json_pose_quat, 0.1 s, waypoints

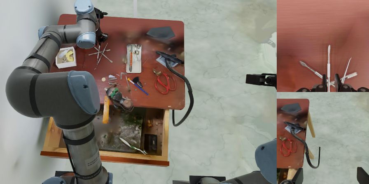R 368 -371 425, 49 0 -87, -1 -100 -1, 88. L 741 251 58, 13 0 -99, -6 -100 -1, 17. Camera 74 8 1012, 37 1 -93, 3 -100 0
{"right": {"position": [0.368, -0.371, 0.425], "rotation": [0.003, -0.967, 0.005, -0.253], "gripper": 0.088}, "left": {"position": [0.741, 0.251, 0.058], "rotation": [0.001, -0.998, 0.028, -0.063], "gripper": 0.017}}

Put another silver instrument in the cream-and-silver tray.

{"left": {"position": [0.752, 0.251, 0.044], "rotation": [-0.001, -0.998, 0.027, -0.062], "gripper": 0.016}}
